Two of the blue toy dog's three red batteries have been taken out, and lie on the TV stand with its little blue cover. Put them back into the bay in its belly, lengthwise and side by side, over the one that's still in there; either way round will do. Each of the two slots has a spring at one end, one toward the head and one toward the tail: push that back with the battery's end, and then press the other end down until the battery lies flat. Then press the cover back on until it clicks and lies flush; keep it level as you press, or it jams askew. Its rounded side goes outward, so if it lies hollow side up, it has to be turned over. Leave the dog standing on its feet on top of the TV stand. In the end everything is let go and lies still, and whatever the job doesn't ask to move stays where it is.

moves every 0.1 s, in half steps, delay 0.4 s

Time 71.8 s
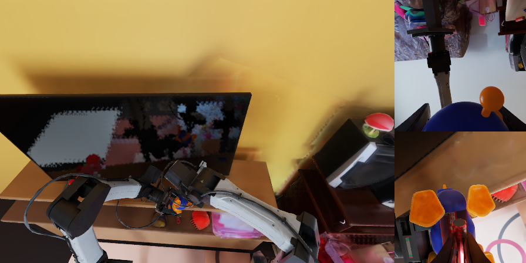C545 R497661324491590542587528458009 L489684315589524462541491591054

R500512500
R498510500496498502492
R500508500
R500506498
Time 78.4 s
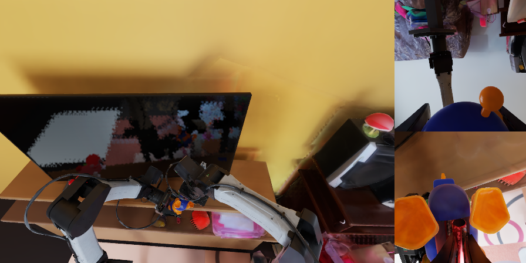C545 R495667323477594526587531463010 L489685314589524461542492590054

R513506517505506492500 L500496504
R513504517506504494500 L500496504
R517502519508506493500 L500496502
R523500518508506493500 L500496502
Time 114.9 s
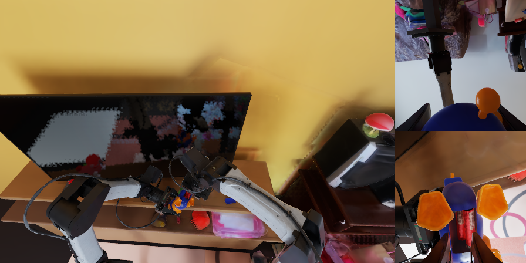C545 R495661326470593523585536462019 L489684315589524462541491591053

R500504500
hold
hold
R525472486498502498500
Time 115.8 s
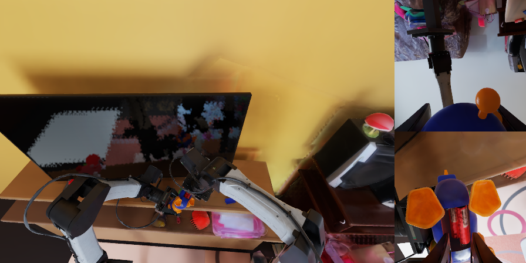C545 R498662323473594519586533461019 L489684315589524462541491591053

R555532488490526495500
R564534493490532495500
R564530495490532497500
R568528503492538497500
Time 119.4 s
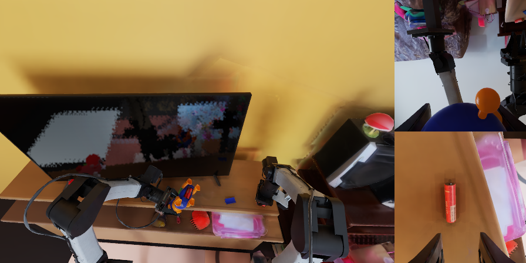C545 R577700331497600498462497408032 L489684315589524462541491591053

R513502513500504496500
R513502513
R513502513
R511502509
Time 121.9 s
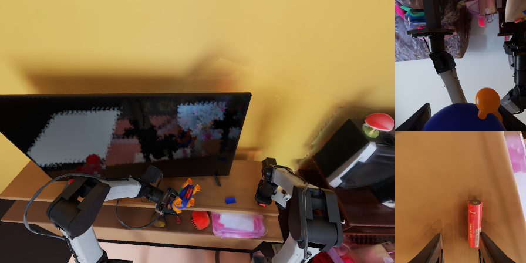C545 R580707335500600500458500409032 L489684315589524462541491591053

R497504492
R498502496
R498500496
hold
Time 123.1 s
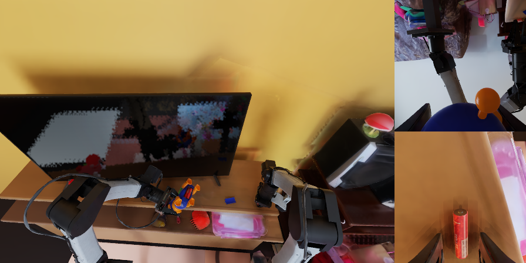C545 R580709332499600497459497409011 L489684315589524462541491591053

R500498504502500500492
R500498504
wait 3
R496466498
R494432496502498500492
R472406504512484505492
R453396518525472508492
R435404511525458512492
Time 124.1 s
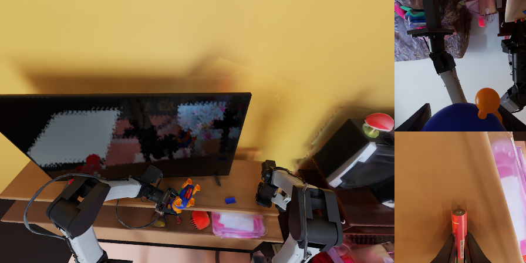C545 R580709331499600496459496409009 L489684315589524462541491591053

R424414508521452514492
R424422506521450516492
R422424506523450516492
R422426500523450516492
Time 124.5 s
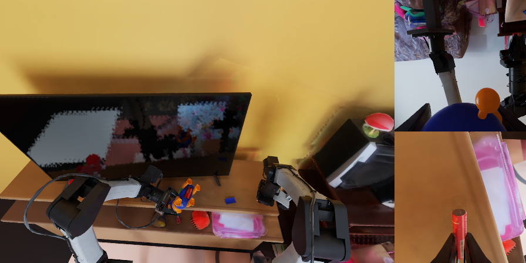C545 R576696330497600500465499406009 L489684315589524462541491591053

R422428498523448514492
R421432496521448514492
R421436494521448514492
R419442490521448514492
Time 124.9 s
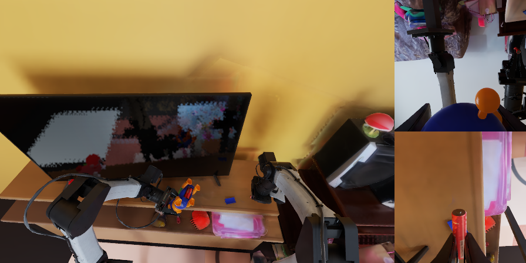C545 R565685329489599507488506401009 L489684315589524462541491591053

R419444488521448516492
R419446484521448516492
R419446484521448516492
R418446482521448516492
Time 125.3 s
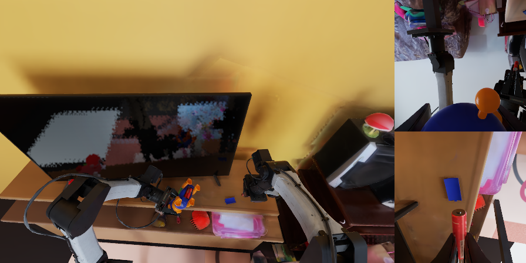C545 R553677328480597512512515402009 L489684315589524462541491591053

R418446482521450516492
R418448482521450516492
R418448482521450516492
R418446482521448518492
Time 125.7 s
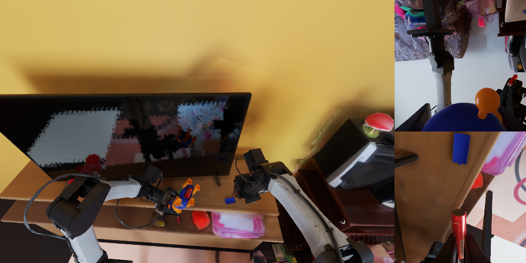C545 R540670325468594513537525411009 L489684315589524462541491591053

R417444484523448518492
R415446486524448520492
R411448489522448520492
R411452491522450520492
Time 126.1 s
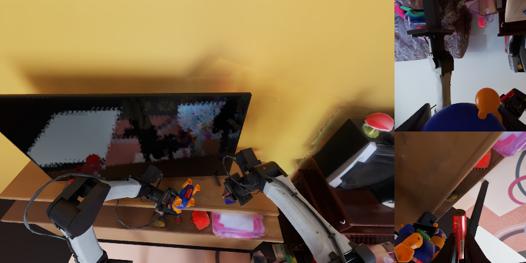C545 R529665322460591512553533422009 L489684315589524462541491591053

R407456491522450520492
R411470495519454519492
R418480498515460517492
R430490499513466513492
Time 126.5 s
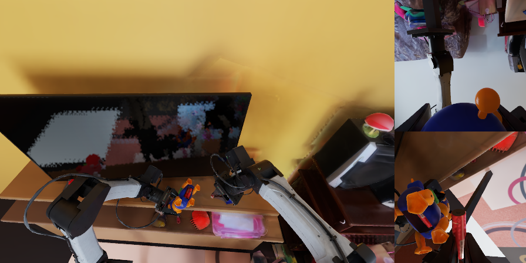C545 R515657320448585509568547444009 L489684315589524462541491591053

R450490500509476509492
R462498503507484508492
R469504508507488508492
R472510506504490506492
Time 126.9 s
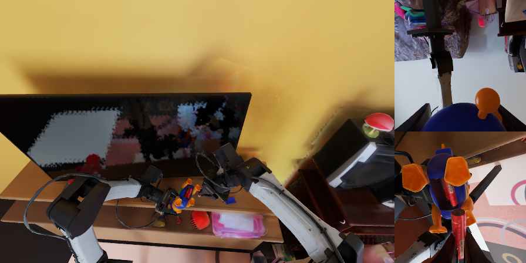C545 R504655320441581505573556460009 L489684315589524462541491591053

R476516502500492502492
R480520499500494500492
R480524499498494500492
R482526499
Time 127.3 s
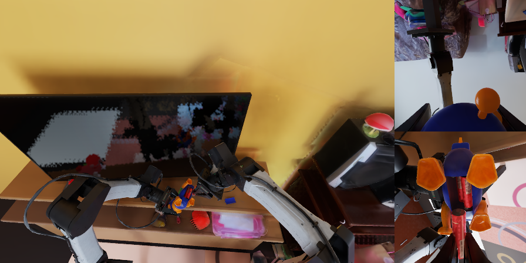C545 R499655321438579505573560467009 L489684315589524462541491591053

R484530497496494500492
R488526495
R489520493
R489514493
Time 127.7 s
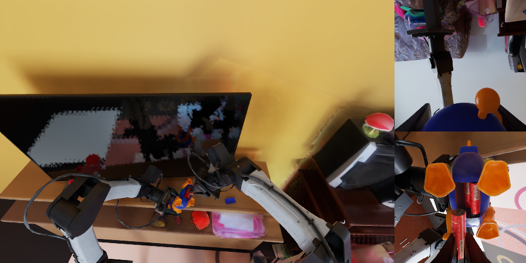C545 R497656323438578505573561469009 L489684315589524462541491591053

R489514493
R489514493
R489512493
R491512493
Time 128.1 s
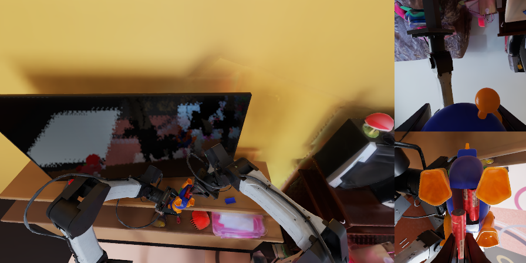C545 R497658323438578504573560468009 L489684315589524462541491591053

R496506494
R498502496
hold
hold
hold
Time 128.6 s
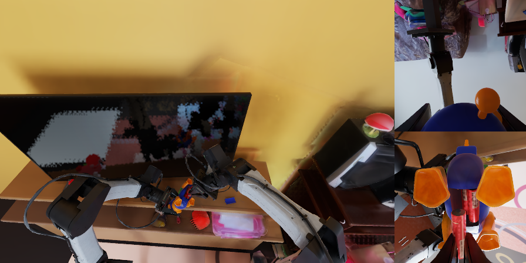C545 R496660322437578502574560469009 L489684315589524462541491591053

hold
R494508502502502498492
R490514503504502498492
R490520503
R496520504502506496492
R497518508502508496492
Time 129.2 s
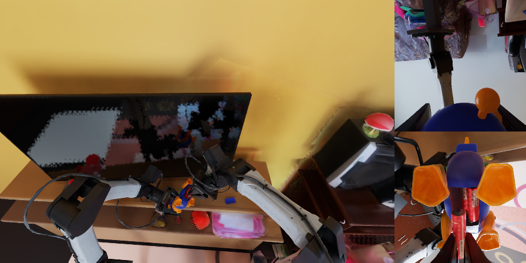C545 R495660322437578502574560470009 L489684315589524462541491591053

R497516508500508494492
R497516510500506494492
R497518512500506496492
R499512512500506496492
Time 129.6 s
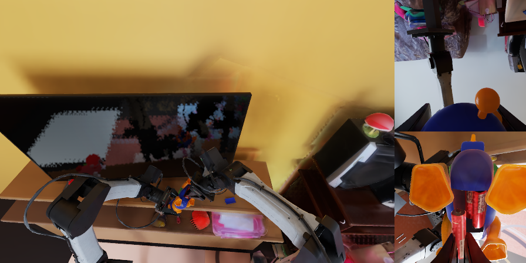C545 R493662321436577503574562472009 L489684315589524462541491591053

R503508508500506496492
R504504506500506496492
R504502506500506496492
R504502506500506496492
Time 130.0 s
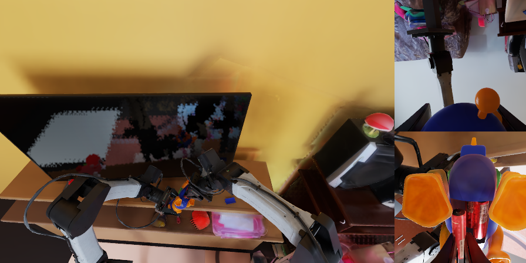C545 R491664322437577503574561472009 L489684315589524462541491591053

R504502506500506496492
R504502504500506498492
R504500504
hold
hold
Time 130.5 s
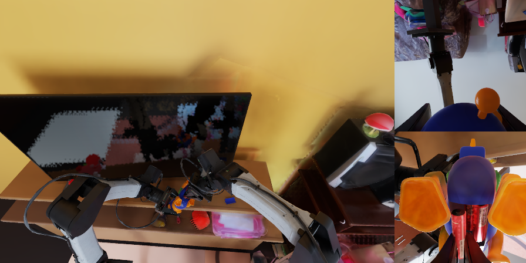C545 R491664322437578503574561472009 L489684315589524462541491591053

hold
hold
R498502502
R496504502
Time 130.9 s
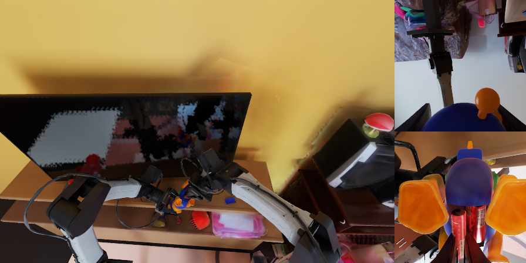C545 R492665323438578504574560470009 L489685315589524462541491591053

R496504502
R498504500
R502504504
R505504508500502500492
R505504508
R505506512500504500492
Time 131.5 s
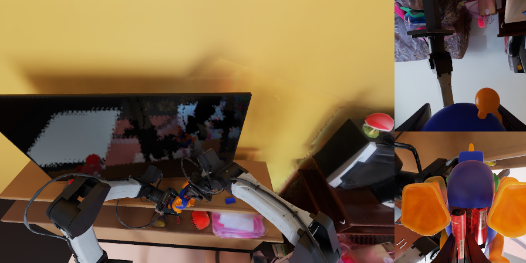C545 R492665323438578505574561470009 L489685316589524462541491591053

R507506516
R507506516
R509508519498506498492
R510508521498506500492
R508506521498506500492
R507504520498506500492
R507504520500506500492
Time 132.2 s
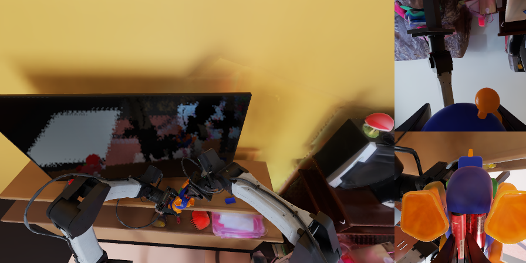C545 R492665324438578506573561470009 L489684315589524462541492591053

R507504520
R507504520
R507504520
R507502518
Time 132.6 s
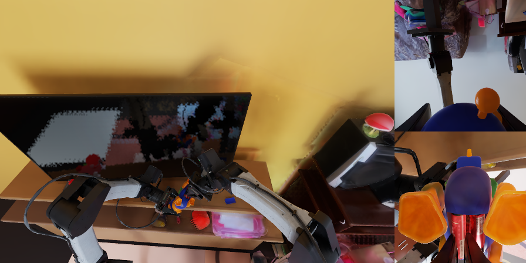C545 R492665324438578505573561469009 L489684315589524462541492591053

R507502516
R505502514
R505500512
R505500510
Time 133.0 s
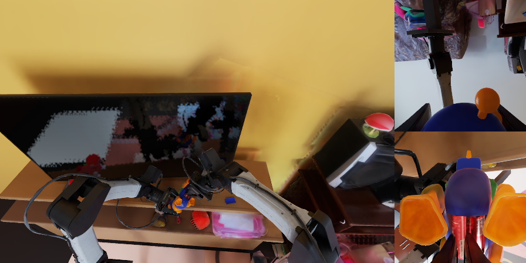C545 R492665325437578504573561468009 L489685316589525462541492591053

R505500510 L500496498
R505500510
R505500510
R505500508
R505500508
R505500508
R505500508
R505500508
R505500508
R503500508
R502500506
R502500506
R502500506
R502500506
R502500506
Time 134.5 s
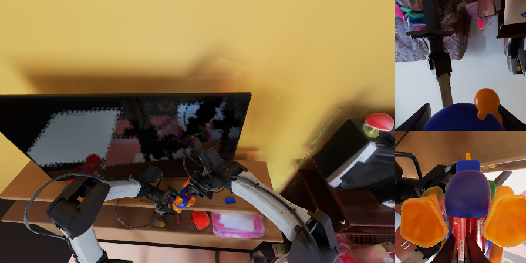C545 R492666325437577505572561467009 L489685316589525462541492591053

R502500506
R502500506
R502502506506504496492
R502504506507506491492
R502506504511508489492
R500506504513510489492
R500506502515510489492 L502498496
R504506498513510489492 L504498494
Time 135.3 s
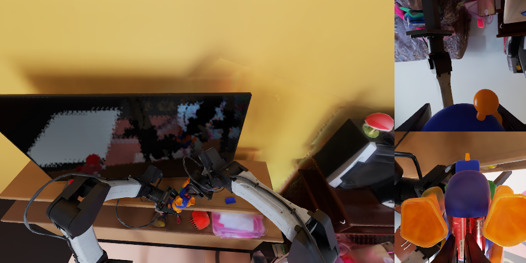C545 R492666326437578505572561467009 L489685316589525463540492591053

R504506496513510489492 L505498492
R506506496513510491492 L507498491
R506506496511508491492 L507498491
R506506496508506493492 L507498491
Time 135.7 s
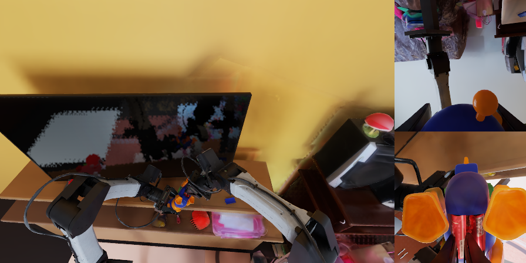C545 R492666327440579511573560468009 L488685317590525463539492592053

R506506496506504496492 L507498491
R506506496504504496492 L507498491
R506506496504504496492 L507498491
R506506496504504496492 L507498491
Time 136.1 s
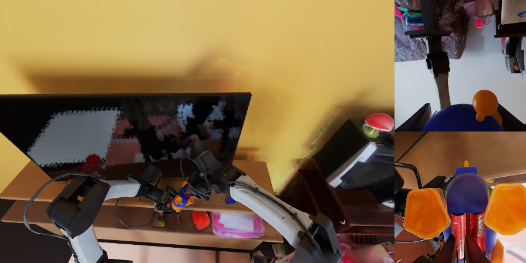C545 R492666327443580517574559469009 L488685317590525463539492592053

R506506496504504496492 L507498491
R506506494 L507498491
R506506494 L507498491
R506506494 L507498491
R506506496 L507498491
R506506494 L507498491
R506506494 L507498491
R506508494 L507498491
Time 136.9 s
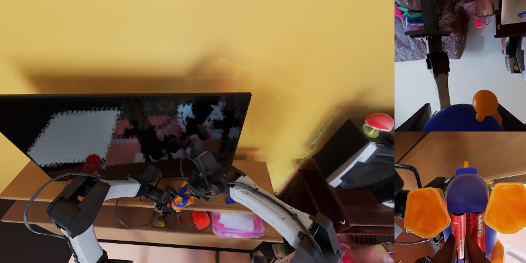C545 R492666327443581517574559468009 L488685317590525463539492592053

R506510494 L507498491
R508512493 L507498491
R508514493 L507496491
R508512493 L507496491
R508512493 L507496491
R508512493 L507496491
R508512493 L507496491
R508512493 L507496491
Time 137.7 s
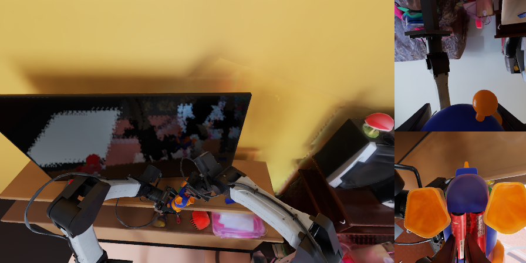C545 R492666327443580518574559468009 L488685317590525463539493592053

R508512493 L507496491
R508512493 L507496491
R508512493 L507496491
R508512493 L507496491
R508512493 L507496491
R508512493 L507496491
R508512493 L507496491
R508512493 L507496491
R508512493504502496514 L507496491
R508512493504502496506 L507496491
R505512492 L507496491
R500514474494496496500 L504500496
R496510474494494500500
R496508476494494500500
R494508478494494500500
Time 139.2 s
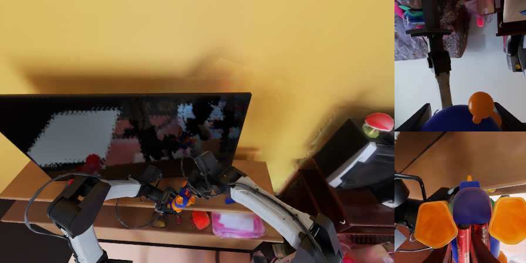C545 R493666330445580523574559468015 L488685316590523462541492591052

R491498483492494503500
R489490487490492505500
R495480486492494505500
R497470484492492507500 L498500504
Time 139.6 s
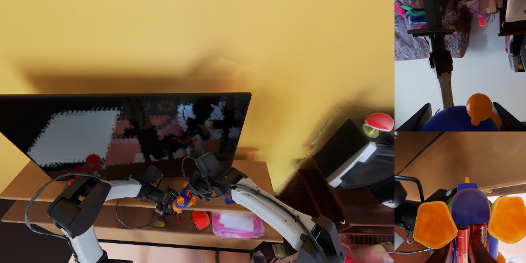C545 R494666329446581524574559468015 L489685315589524461542492591052

R493470486495492508500 L496500506
R491472491497494508500 L497500508
R489472493497494510500 L497500508
R489472493497494510500 L498500506
